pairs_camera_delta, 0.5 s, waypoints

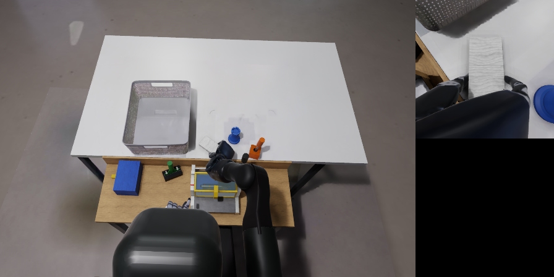R 30 48 1258, -49 -2 87, 63 -70 33, 53, tips -18 86 169, -19 155 180, -22 93 113, -40 97 114, -58 100 109. L -79 247 1071, 38 -62 69, 41 -56 -73, 27, tips -11 109 156, -12 161 164, 3 107 105, 22 112 108, 41 115 108. Camera 1141, 2 -48 -88

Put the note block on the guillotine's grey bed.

R: position x=+0 y=-4 z=-15 rotation rx=-0.5 ry=-0.1 rz=+0.0 grip=-49 thumb thumb_x=+0 thumb_y=+0 thumb_z=+0 | L: rotation rx=+0.0 ry=+0.0 rz=-0.1 grip=+4 thumb thumb_x=+0 thumb_y=+1 thumb_z=+0 index index_x=+0 index_y=-1 index_z=+0
